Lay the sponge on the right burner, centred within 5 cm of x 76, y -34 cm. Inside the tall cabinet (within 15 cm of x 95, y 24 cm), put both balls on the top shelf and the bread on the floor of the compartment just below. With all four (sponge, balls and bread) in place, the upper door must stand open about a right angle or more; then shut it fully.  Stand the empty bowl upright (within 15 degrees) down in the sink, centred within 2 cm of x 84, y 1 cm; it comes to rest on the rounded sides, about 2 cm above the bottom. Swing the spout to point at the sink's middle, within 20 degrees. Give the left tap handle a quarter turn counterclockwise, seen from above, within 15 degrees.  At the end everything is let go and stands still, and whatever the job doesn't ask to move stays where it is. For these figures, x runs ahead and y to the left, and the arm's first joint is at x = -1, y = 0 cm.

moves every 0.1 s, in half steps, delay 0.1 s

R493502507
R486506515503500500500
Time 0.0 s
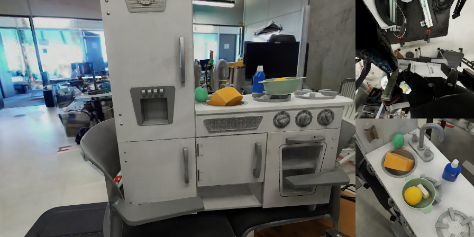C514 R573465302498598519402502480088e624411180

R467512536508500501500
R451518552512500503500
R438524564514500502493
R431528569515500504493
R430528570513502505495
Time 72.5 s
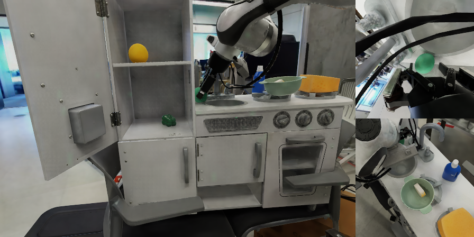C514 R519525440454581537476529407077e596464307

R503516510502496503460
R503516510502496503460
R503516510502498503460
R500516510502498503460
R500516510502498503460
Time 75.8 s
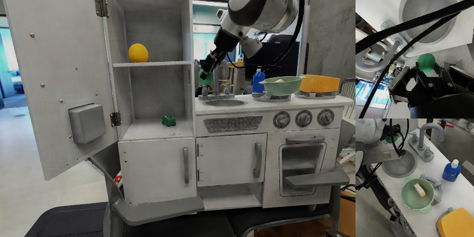C514 R524507431460577549447524419048e604436298

R535460381497548510490
R534458382497548510490
R535456384497548510490
R537456387498546511490
R538458392498546511490
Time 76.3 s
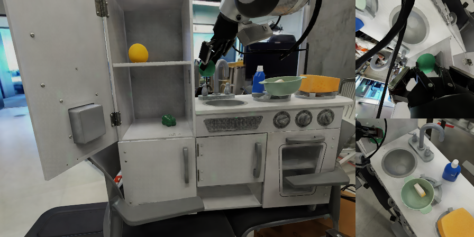C514 R524499416469575559427521435048e597419284

R537462394498544514490
R535466398498542514490
R529470403498542514490
R522472408498542514490
R507478417499540516490
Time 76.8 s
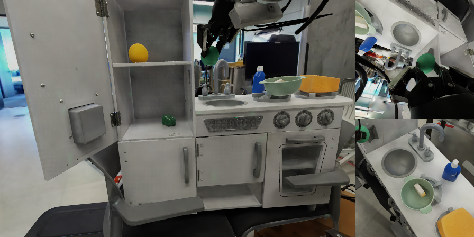C514 R524490403480572567412517456048e590409268

R494482423500540514490
R473488438507536517490
R457492450513534518490
R443498465516530516490
R434500481516530516490
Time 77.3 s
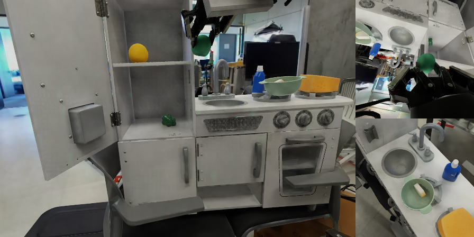C514 R515484393488566574404511475048e585405259

R435502495517526513490
R430506506517526513490
R428510512518526512490
R426512516519524513490
R427512532521524512490
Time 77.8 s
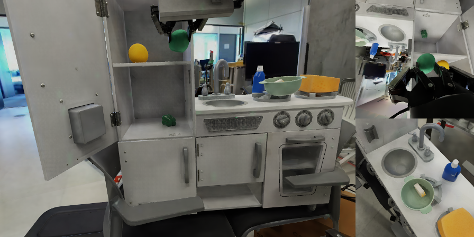C514 R499481390494556583401505489048e576409257

R429514549520524510490
R458516548513518508490
R477522568508512504490
R496526587502508503490
R510526579500508503490
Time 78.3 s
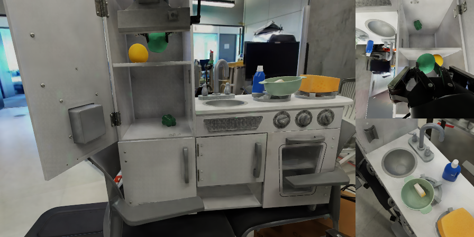C514 R486480396499546589400501498048e565417259

R515530590497506502490
R514534588
R510534576494500502490
R510536572494500502490
R508536566494498502490
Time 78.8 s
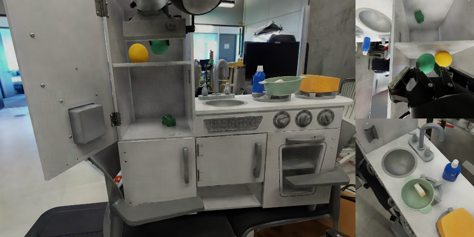C514 R486480409502544590400501502048e561425267

R508536559492498503490
R509534547492498503490
R510534542492500503490
R511534536494500502490
R512534533494500502490
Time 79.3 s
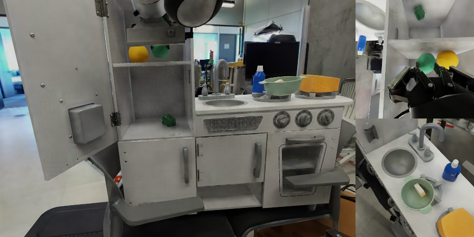C514 R486482416502544590400501501048e560431273

R513536532492500503490
R515538531492500503490
R517538527492500503490
R517536524492500503490
R517536520492500503490
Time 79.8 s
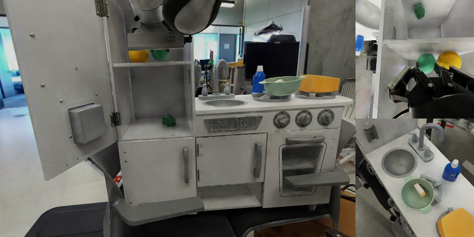C514 R486484420502544590400501501048e559435276

R516532516492500503490
R515528514492500503490
R517526513492500503526
R518526512492500503526
R519526513492500503526
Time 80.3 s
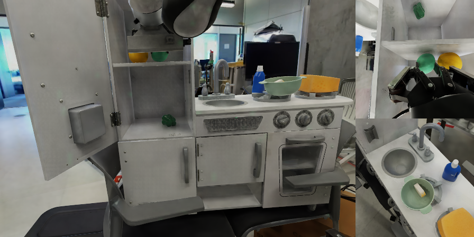C514 R485485421502544590400501501048e559436276

R521528512492500503518
R521528512492500503509
R521528512492500503500
R521528512492500503500
R521528512492500503500
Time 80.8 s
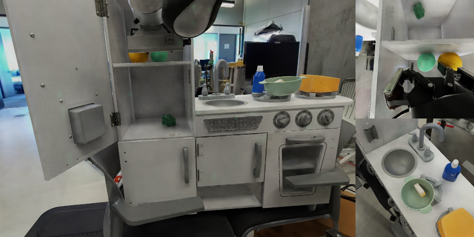C514 R485485421502544590400501501074e559436277

R517524510492500503500
R512516506494498502500
R504508499
R499502496
R498502494
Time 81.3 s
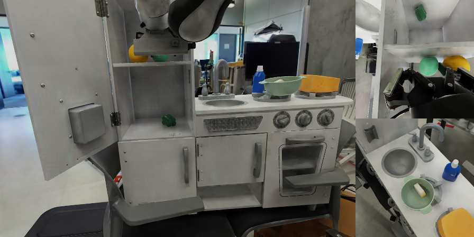C514 R488488423501546589400499501074e560437278

R498502494
R500502493
R501502494
R501502494
R501500494
R501500494
R501500494
R502500496
R502500496
R502500496
R502500496
R502500496
R502500496
R502500496
R502500496
R502500496
R502500496
R502500496
R503500498
R503500498
R503500498
R503498498
R503498498
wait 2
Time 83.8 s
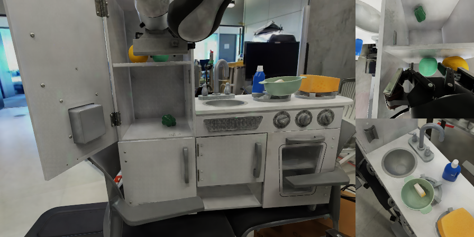C514 R487488422500547588400499501074e561436278

hold
R500498493
R500496486
R499492471
R500488458
R502482437
R506478422
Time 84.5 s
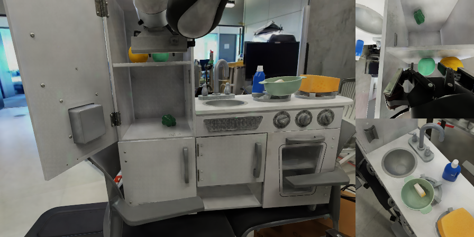C514 R486488419500548588400499500074e561433276

R510478407500504500500
R514480399496504501500
R520482397493506500500
R524486424494506499500
R539488428492508503500
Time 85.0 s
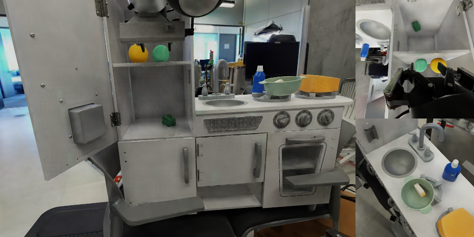C514 R484485402498551586400499499074e563423266

R552490428491510504500
R551492441492510506500
R570492457489516513500
R587494474485522520500
R594496487484524522500
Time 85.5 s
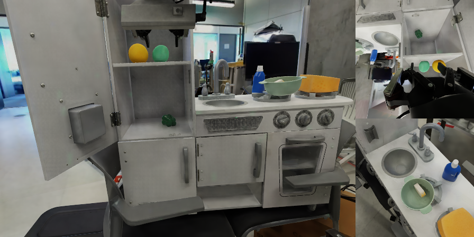C514 R491484391499557582400496502074e569414259

R603496495483524524500
R603498500483524527500
R600500502483522527500
R601500507481522528500
R599500510481522528500
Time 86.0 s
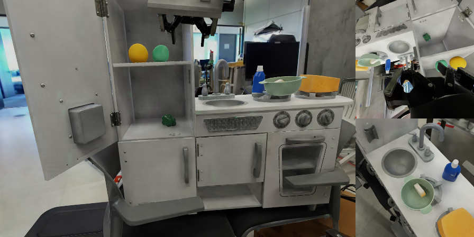C514 R509484391502567575403483517074e579407257

R593500512483520527500
R592500518484524526500
R592502522483526524500
R582500525485526520500
R582502532484528519491
